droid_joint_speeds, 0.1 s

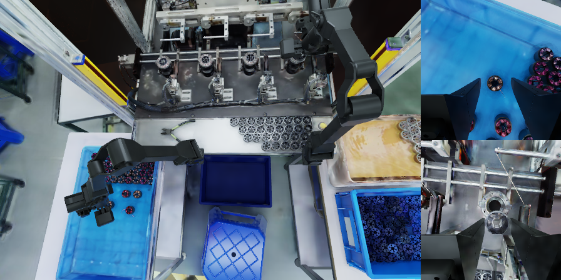R joints 7 93 80 -59 0 1, 358 -181 282, 30 4 -95, 10 -99 -1, 31. L joints 116 120 62 -2 0 0, -198 626 91, -22 45 -87, 90 43 0, 45. Camera -187 64 1022, 28 11 -95, 3 -99 -11

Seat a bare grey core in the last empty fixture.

[0.02, -0.03, -0.03, 0.01, 0.00, -0.04, 1.00, 0.00, 0.00, 0.00, 0.00, 0.00, 0.00, 0.48]
